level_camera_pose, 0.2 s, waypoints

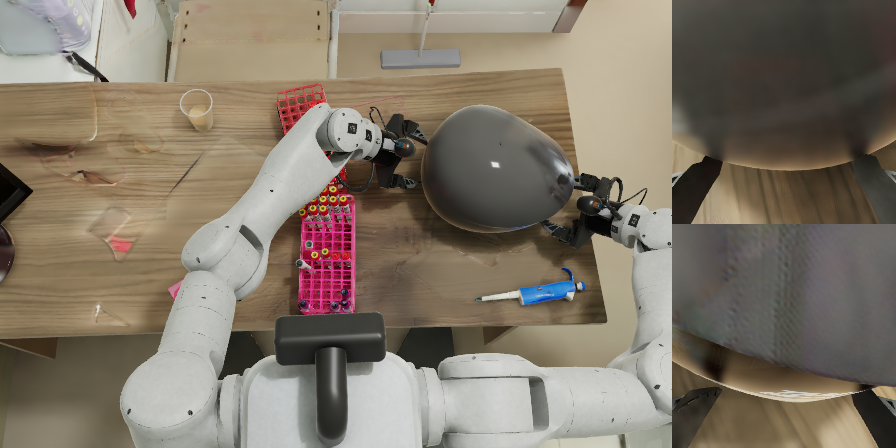R 439 1203 482, -58 63 52, 45 -28 85, 82. L 179 1186 564, 73 68 8, -19 31 -93, 82. Camera 1268, 0 94 34, 100 0 0
R610801370442563552545472585082 L545796391573568508481531407082

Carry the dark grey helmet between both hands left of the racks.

R607798371440562551543472586082 L548793390574567507480531407082
